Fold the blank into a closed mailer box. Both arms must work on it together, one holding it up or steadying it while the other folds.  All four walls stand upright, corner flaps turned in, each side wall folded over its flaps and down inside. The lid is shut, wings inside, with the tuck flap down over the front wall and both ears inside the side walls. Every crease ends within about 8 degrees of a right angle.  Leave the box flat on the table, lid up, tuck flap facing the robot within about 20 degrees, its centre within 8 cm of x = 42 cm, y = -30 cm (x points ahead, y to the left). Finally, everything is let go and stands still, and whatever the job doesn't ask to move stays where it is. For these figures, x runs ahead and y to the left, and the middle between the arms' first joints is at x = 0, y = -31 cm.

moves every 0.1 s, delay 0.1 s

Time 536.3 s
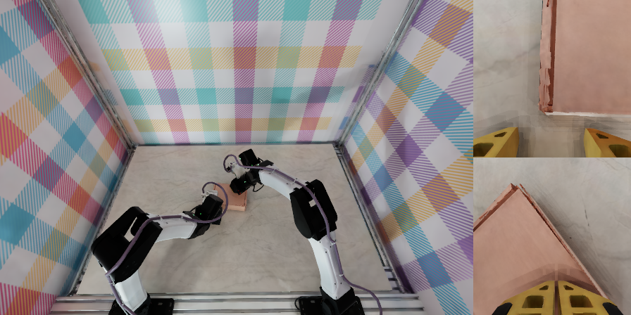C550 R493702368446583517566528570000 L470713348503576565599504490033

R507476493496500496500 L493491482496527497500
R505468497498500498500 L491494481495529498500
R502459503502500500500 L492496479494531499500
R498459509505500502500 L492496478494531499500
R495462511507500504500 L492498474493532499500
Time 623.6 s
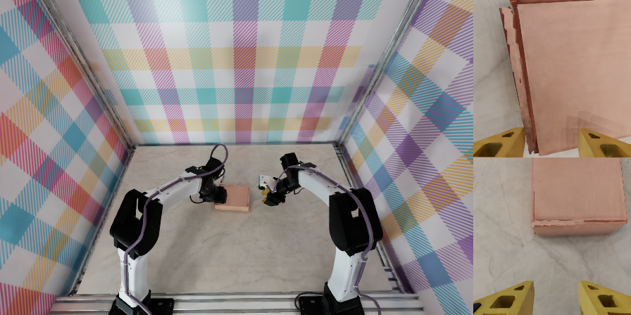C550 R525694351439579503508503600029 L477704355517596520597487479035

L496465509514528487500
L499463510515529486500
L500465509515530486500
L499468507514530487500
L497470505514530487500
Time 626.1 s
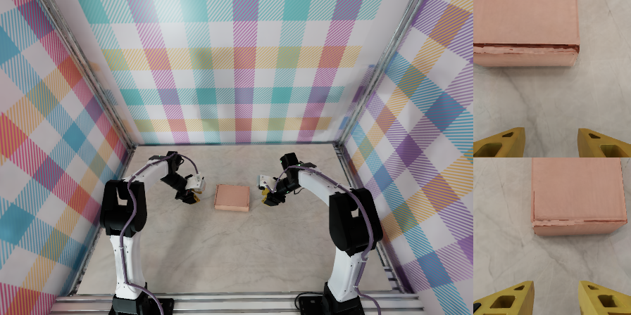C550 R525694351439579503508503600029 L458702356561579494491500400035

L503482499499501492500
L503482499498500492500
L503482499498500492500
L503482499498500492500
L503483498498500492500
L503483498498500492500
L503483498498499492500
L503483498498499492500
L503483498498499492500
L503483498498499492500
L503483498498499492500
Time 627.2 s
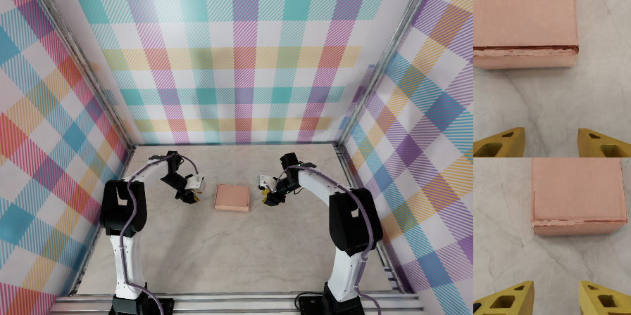C550 R525694351439579503508503600030 L458702356561579494490501401035

L502484498498500493500
L502486499499500494500
L503490500500501496500
L503493499
L502494499
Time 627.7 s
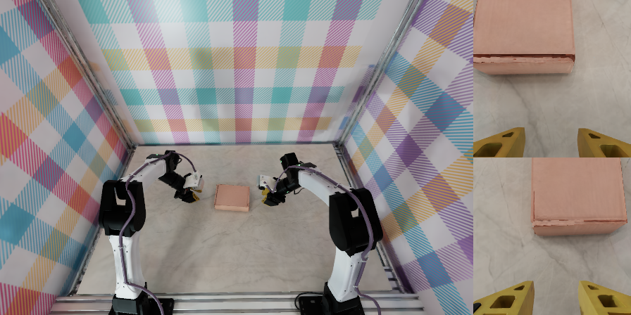C550 R525694351439579503508503600030 L459699356565575494491499400035

L502495500
L502495500
L502495500
L502495500
L502495500
L502495500
L502495500
L501495500
L501497500
L501498500
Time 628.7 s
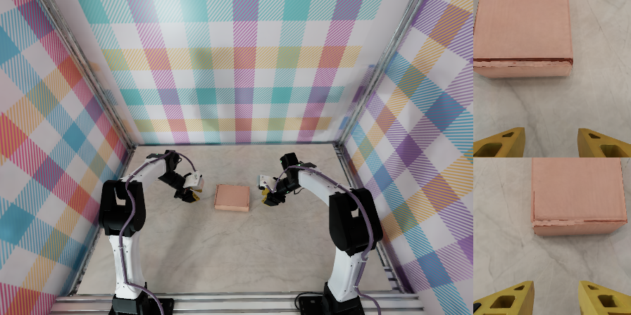C550 R525694351439579503508503600030 L459698356566574493490499400035

hold
hold
hold
hold
hold
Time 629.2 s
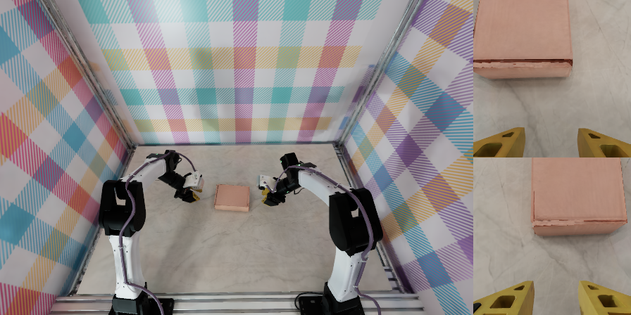C550 R525694351439579503508503600030 L459698356567574493490499400035

hold
hold
hold
hold
hold
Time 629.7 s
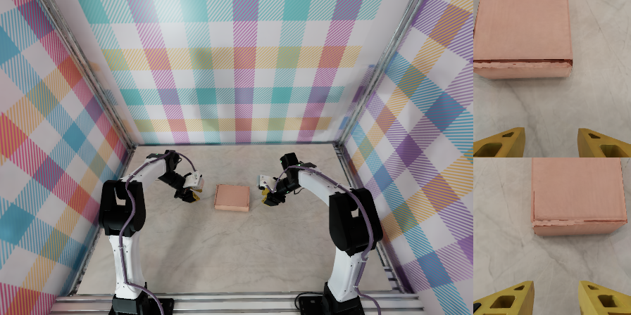C550 R525694351439579503508503600030 L459698356567574493490499400035

hold
hold
hold
hold
hold
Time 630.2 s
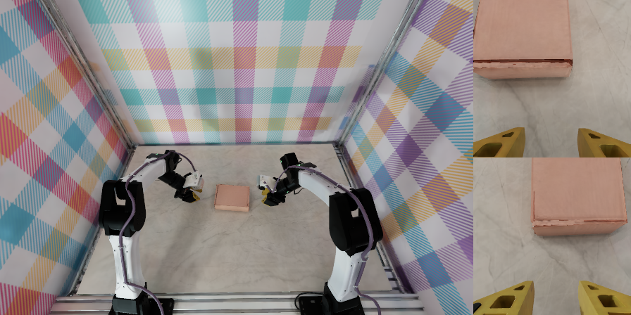C550 R525694351439579503508503600030 L459698356567574493490499400035

done
